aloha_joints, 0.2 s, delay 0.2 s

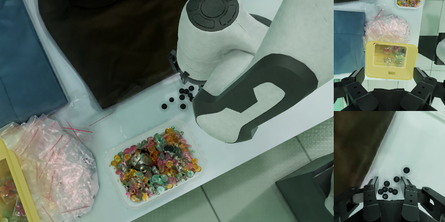R joints 30 14 0 -156 2 169 50, 340 -114 22, -1 0 -100, -92 -39 0, 40. L joints 1 -41 -1 -154 -1 112 45, 324 308 313, -1 -1 -100, -100 -2 1, 85. Camera 138 66 854, 21 -12 -97, -48 -88 0
[0.018, -0.717, -0.017, -2.692, -0.019, 1.960, 0.780, 1.00, 0.528, 0.238, -0.001, -2.720, 0.030, 2.953, 0.876, 0.48]

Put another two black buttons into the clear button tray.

[0.018, -0.717, -0.017, -2.692, -0.019, 1.960, 0.780, 1.00, 0.543, 0.237, -0.015, -2.727, 0.012, 2.960, 0.886, 0.48]
